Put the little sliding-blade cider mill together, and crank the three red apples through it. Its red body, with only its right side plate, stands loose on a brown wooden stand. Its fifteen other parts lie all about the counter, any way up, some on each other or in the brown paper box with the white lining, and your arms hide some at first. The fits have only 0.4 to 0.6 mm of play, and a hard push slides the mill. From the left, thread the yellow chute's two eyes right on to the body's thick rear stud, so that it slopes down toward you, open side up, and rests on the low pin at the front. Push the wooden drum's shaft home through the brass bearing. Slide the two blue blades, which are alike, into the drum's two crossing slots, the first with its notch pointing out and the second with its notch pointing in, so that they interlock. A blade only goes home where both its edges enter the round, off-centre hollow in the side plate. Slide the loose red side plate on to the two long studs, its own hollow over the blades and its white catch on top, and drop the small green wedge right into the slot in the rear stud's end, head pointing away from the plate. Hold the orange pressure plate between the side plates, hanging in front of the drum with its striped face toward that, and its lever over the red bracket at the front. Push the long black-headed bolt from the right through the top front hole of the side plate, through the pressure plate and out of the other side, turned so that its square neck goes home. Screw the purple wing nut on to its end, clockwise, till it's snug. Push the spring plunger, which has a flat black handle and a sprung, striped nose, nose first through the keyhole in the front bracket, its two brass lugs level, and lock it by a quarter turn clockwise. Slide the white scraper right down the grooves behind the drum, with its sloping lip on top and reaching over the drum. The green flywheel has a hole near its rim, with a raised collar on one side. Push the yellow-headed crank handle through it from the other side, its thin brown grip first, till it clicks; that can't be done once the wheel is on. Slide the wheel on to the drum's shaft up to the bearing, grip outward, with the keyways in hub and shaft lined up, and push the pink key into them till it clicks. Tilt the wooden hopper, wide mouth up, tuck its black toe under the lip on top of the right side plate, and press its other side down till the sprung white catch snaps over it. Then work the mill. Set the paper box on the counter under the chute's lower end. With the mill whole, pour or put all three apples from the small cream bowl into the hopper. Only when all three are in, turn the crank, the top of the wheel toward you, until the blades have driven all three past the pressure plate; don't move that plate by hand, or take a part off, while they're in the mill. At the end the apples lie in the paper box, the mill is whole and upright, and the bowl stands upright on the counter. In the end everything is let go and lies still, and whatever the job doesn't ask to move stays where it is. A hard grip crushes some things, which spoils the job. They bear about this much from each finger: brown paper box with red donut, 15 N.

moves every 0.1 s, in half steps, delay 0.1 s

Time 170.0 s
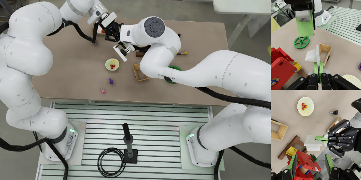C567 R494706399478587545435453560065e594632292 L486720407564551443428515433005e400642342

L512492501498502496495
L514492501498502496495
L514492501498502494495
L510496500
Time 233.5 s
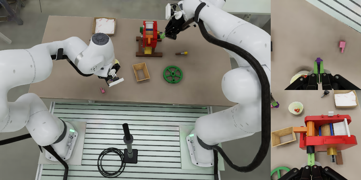C567 R534725422436577496503507600000e590634312 L463752373499600498415499447007e384633304

L506476502489474517493
L508472502487470519493
L508472504487468521493
L508472502487470521493
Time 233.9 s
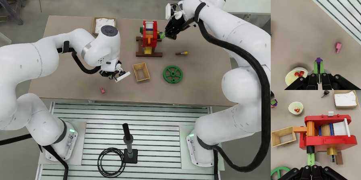C567 R534725422436577496503507600000e590634312 L464748373490599490427486433007e389633307

L508470502487470519493
L508470502487468519493
L506470502487468521493
L508470502487470521493
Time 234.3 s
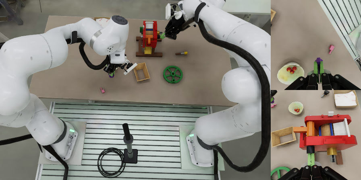C567 R534725422436577496503507600000e590634312 L466742373480595477448470420007e397633313

L508470504487470519493
L508468504487468519493
L508470502485468519493
L508470502485470521493
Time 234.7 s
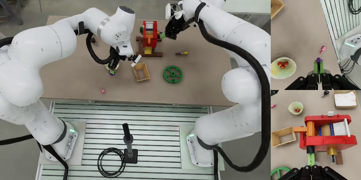C567 R534725422436577496503507600000e590634312 L467736373474588461475454414007e405635321

L508470504487470521493
L508468504487468519493
L508468504487468519493
L506470504487468519493
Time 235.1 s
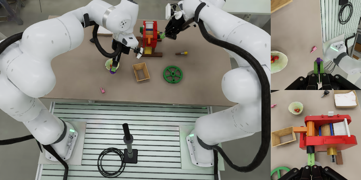C567 R534725422436577496503507600000e590634312 L469731374473581448499445416007e410638327

L508470504487470521493
L510468502487470519493
L508468504487468519493
L508468502487468519493
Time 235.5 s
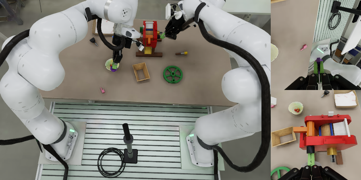C567 R534725422436577496503507600000e590634312 L471725374476572434526440425007e414642334

L506470502485470519493
L510470502485470521493
L510470504487468521493
L508468504487468519493
